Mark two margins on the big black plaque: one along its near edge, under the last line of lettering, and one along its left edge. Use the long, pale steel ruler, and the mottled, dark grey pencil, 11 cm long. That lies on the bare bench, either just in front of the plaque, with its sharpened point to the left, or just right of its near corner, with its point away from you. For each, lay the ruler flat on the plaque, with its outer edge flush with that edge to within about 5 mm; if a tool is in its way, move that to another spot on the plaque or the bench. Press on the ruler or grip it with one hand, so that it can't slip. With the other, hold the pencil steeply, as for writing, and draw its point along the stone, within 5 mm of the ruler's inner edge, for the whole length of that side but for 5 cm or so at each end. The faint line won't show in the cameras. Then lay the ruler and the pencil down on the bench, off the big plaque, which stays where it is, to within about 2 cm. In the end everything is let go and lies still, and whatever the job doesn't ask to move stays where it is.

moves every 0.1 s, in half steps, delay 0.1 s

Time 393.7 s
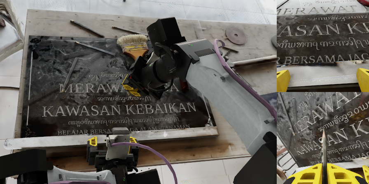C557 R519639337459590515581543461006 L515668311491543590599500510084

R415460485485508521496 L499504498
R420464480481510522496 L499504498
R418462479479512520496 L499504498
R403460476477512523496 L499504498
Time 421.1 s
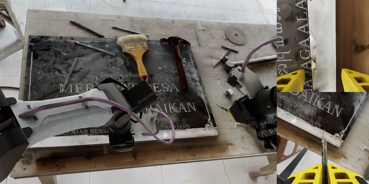C557 R588626318483596523581500559006 L526670313529595505513501401046

L499502498500498500460
L497502497499498502472
L497504497499498502471
L497502497499498502471
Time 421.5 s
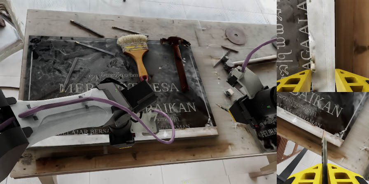C557 R588626318483596523581500559006 L526670313530595505513501401029

L497502497
L497502497
L497502497
L497502497
L497494497
L497488497
L495466497
L495444497
L498418499
L498400501
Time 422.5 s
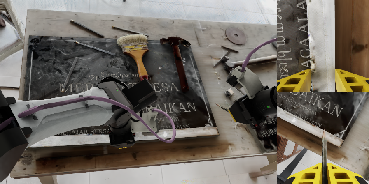C557 R588626318483596523581500559006 L525668312527596503514499401029

L501400504
L506406507506500492490
L508424506508500492490
L508436508510500489490
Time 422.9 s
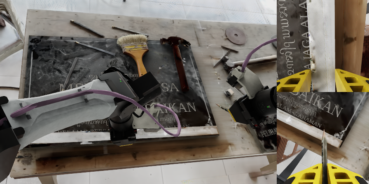C557 R588626318483596523581500559006 L524662312524597500514497401029

L513438511511502489490
L516438514513502486490
L518438514513502486490
L519438516512500484490
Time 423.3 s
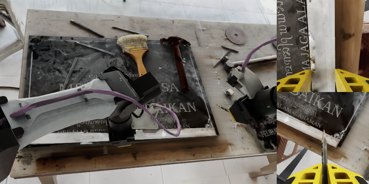C557 R588626318483596523581500559006 L523662311523597499514496401029

L519440516513500486490
L514448513511500489490
L511456510510502489490
L505474505504500493490
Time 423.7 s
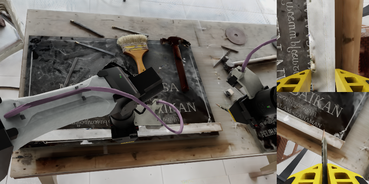C557 R588626318483596523581500559006 L525655313527596504514500401029

L502492501
L502506501
L502510499
L502510499
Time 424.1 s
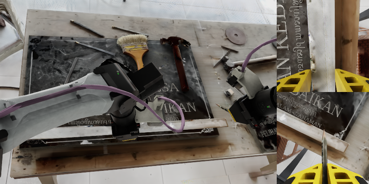C557 R588626318483596523581500559006 L525653313529596505514500401029

L502510499
L500510500
L499510498
L499510498
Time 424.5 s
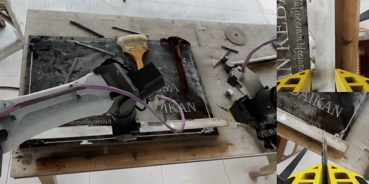C557 R588626318483596523581500559006 L526653313530595505514501401029

L499510496
L499510496
L499510496
L499510498
L499510498
L499508496
L499508496
R489504497501496502496 L492500502499498502490
R478508494501492504496 L487490506499494502490
R451516486500480506496 L470478518497484505490
R429520484501472510496 L451468532495474505490
R401530477502462514496 L427466553496460507490
R383538473503454518496 L414464565498450507490
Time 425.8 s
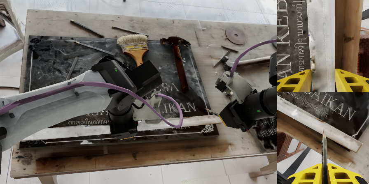C557 R578630314477596518573505568006 L521653316527596504522498403029

R372542470504450522496 L407462569500444506490
R369540473507450525496 L402462568502442506490
R366540478509450527496 L399460562502442506490
R364538479512450530496 L398460560504442507490
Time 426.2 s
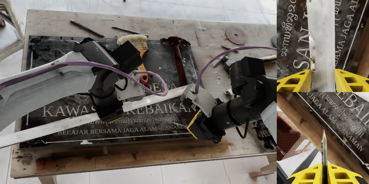C557 R557638307463593507550513586006 L508653327522597507548496412029

R362538481515452531496 L398460560504442507490
R362538481517454533496 L398464560506442507490
R361536483520456536496 L396466559506442507490
R358536486521458538496 L394464560506440507490
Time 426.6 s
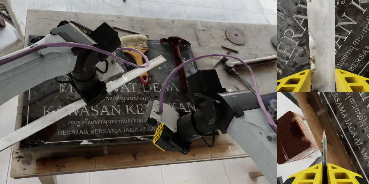C557 R536646300451587498521514597006 L495653337517598511570496429029

R363542489521462540496 L396462559507440504490
R364548493519464538496 L396462559509440504490
R381556497516470535496 L398462560511442503490
R391554502517474533496 L399462562512442505490
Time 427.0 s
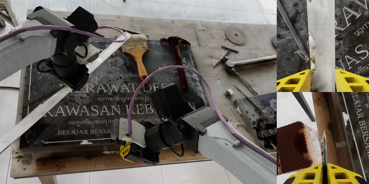C557 R517656294440579491497509600006 L480653347511598515587497452029

R416546510516482529496 L399462564514442505490
R433538514513488525496 L402464568516440504490
R453524517510494520496 L403470570515440502490
R464514514508498514496 L401478572515440502490
